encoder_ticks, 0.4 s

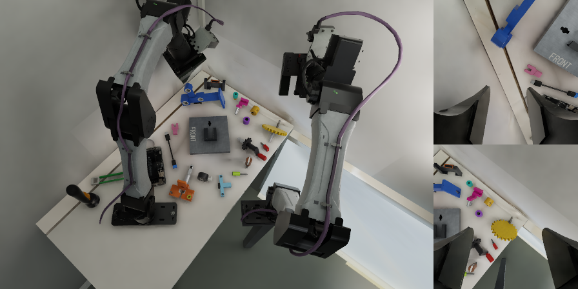R joints -16 57 74 -50 -14 -8, 274 -245 304, 84 1 -54, 0 -100 -2, 87. L joints -17 115 122 -79 8 43, 400 86 207, 26 -22 -94, -86 -50 -12, 46. Camera -192 -8 837, 47 -2 -88, -2 -100 1
1868,2696,2884,1477,1890,1958,87,1859,3354,3432,1151,2137,2535,46

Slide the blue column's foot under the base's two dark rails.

1868,2696,2884,1477,1890,1958,87,1839,3456,3476,1160,2176,2695,46
